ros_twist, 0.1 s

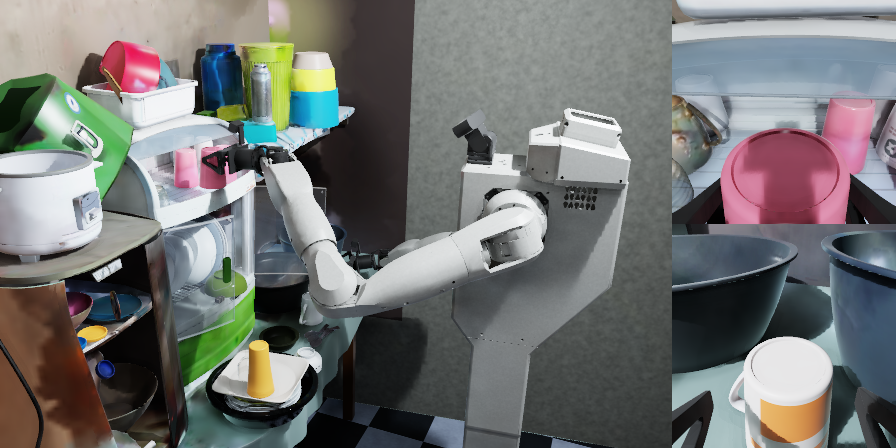R 667 -612 88, 96 20 -18, 20 -98 0, 89. L 830 71 689, 99 -13 -5, -13 -99 -2, 66. Base. Head -7 36. Camera 6 1618 1116, 27 -90 -34, -96 -29 0

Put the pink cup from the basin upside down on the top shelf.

right_twist: {linear: {x: 0.047, y: 0.012, z: -0.007}, angular: {x: 0.00, y: 0.00, z: 0.00}}
right_gripper: {position: 0.090}
left_twist: {linear: {x: 0.126, y: -0.013, z: -0.015}, angular: {x: -0.01, y: 0.01, z: 0.02}}
left_gripper: {position: 0.049}
cmd_vel: {linear: {x: 0.000, y: 0.000}, angular: {z: 0.00}}
head: {pan: 0.00, tilt: 0.00}
